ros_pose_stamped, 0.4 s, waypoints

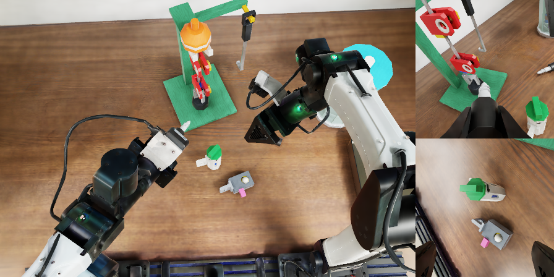R 288 -110 187, -9 61 -79, 65 -56 -51, 77. L 260 70 233, 77 -52 -38, -63 -73 -28, 22. Camera -1 5 890, 36 0 -93, -4 -100 -1
right_pose: {position: {x: 0.2884, y: -0.1098, z: 0.1868}, orientation: {x: -0.880, y: -0.344, z: -0.075, w: 0.319}}
right_gripper: {position: 0.0768}
left_pose: {position: {x: 0.2604, y: 0.0700, z: 0.2330}, orientation: {x: 0.746, y: -0.361, z: 0.553, w: 0.082}}
left_gripper: {position: 0.0222}

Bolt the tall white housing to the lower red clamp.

right_pose: {position: {x: 0.2915, y: -0.0987, z: 0.1535}, orientation: {x: -0.729, y: -0.538, z: -0.186, w: 0.380}}
right_gripper: {position: 0.0766}
left_pose: {position: {x: 0.2606, y: 0.0700, z: 0.2328}, orientation: {x: 0.747, y: -0.362, z: 0.552, w: 0.082}}
left_gripper: {position: 0.0000}
